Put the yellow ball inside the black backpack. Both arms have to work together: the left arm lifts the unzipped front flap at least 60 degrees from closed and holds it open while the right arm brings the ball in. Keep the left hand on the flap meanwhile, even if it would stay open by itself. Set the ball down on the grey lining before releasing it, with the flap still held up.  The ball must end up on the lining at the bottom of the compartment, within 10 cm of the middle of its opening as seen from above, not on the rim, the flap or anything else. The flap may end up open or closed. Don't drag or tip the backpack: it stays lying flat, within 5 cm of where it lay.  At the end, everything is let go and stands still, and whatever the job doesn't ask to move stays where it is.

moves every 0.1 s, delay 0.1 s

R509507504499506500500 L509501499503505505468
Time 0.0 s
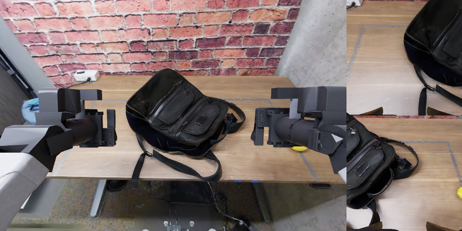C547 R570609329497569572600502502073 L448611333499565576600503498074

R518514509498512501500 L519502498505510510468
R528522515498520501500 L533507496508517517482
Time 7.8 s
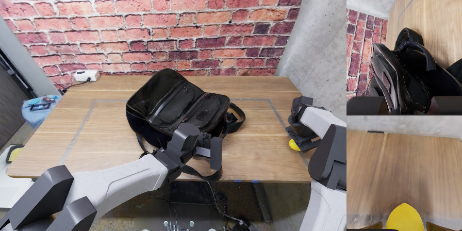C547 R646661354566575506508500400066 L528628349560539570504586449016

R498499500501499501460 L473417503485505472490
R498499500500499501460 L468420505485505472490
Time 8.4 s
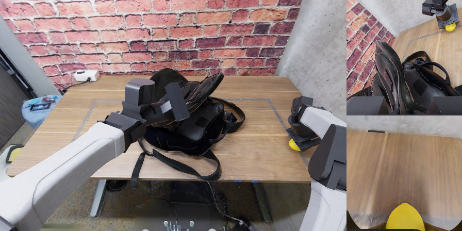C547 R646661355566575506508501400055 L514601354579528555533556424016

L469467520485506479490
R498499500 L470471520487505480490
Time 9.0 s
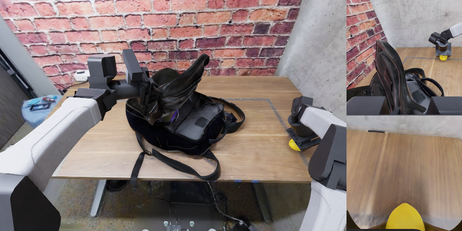C547 R646661355566575506508501400055 L500590363589514543540523411015

L487485513501500494490
L493487508504500498490
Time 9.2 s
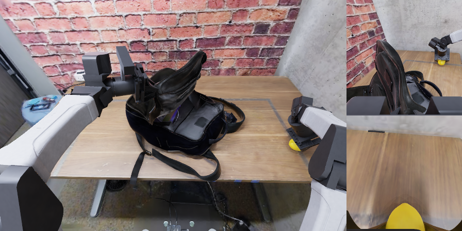C547 R646661355566575506508501400055 L497588364590511542540517410015

L495488507506499500490
L496488506506499501490
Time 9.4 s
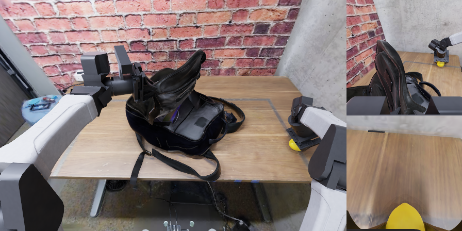C547 R646661355566575506508501400055 L497588365590510542540515410015

L495488507506499501490
L495488507506499501490
L495488507506499501490
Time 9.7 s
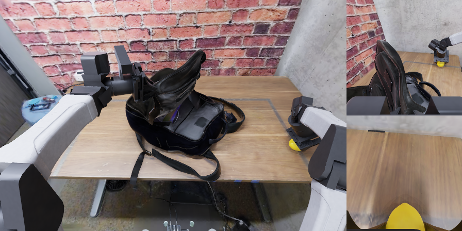C547 R646661355566575506508501400055 L497588365590510541540515410015

L495488507506499501490
L495488507506499501490
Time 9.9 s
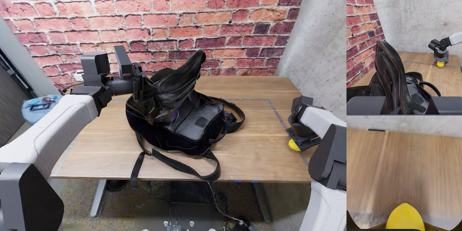C547 R645661355565575506509501400055 L497588365590510541540515409015

L496488506507499501490
L497489505507499501490
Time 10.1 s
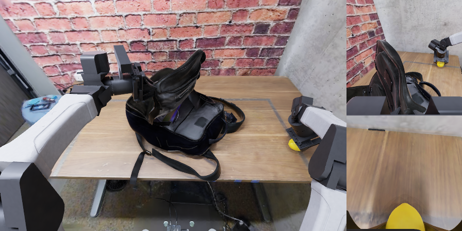C547 R645661355565576506509500400055 L497588365591510541540515409014

L497489505507499501490
L497489505507499501490
L497489505507499501490
L497489505507499501490
L497489505507499501490
L497489505507499501490
L497489505506499501490
L497489505506499501490
L498489504506499501490
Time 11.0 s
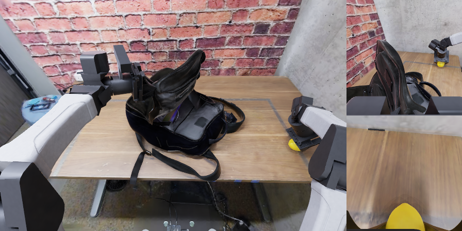C547 R645661355565576506509501400055 L496588365590510542540515410014

L499490504506499501490
L499490503506499501490
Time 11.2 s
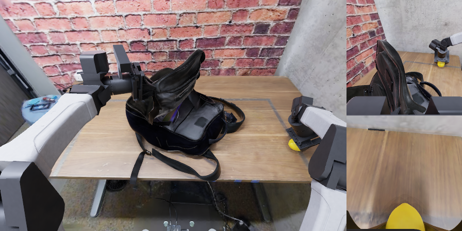C547 R645661355565576506509501400055 L496588366590510542540515410014

L499490503506499501490
L499490503506499501490
L499490503506499501490
L499490503506499501490
L499490503506500501490
L499490503506500501490
L499490503506500500490
L500490503506500500490
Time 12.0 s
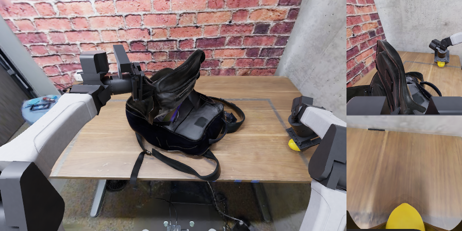C547 R645661355565576506509501400055 L496588366590510542540515410014

R489484501502493499490 L500496502506500500490
R477469502503486499490 L500501502506500500490
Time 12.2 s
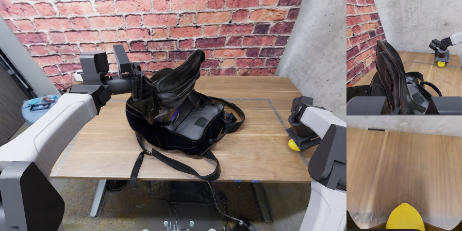C547 R645661355565576506509500400055 L496588366590510542540515410014

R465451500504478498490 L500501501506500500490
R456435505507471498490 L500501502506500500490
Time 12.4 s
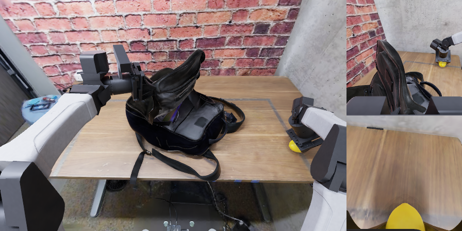C547 R643659352565576507513498401055 L496588366590510542540515410014

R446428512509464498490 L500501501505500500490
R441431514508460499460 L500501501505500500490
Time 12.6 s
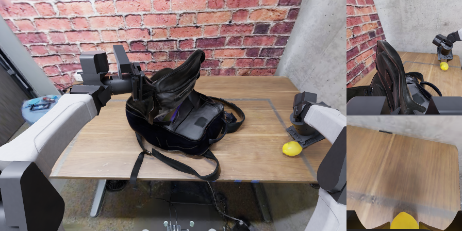C547 R636648351565575517525500403036 L496588366590510541540516410014

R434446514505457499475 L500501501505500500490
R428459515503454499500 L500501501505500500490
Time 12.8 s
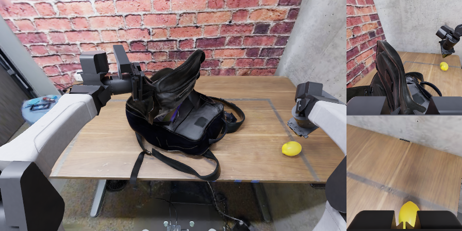C547 R627634353562572532542505409002 L496588366590510541540516410014

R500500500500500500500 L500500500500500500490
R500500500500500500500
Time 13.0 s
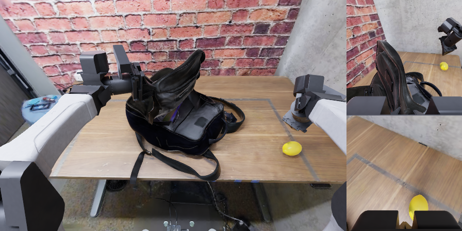C547 R617626355556570544557506418000 L496588366590510541540516410014

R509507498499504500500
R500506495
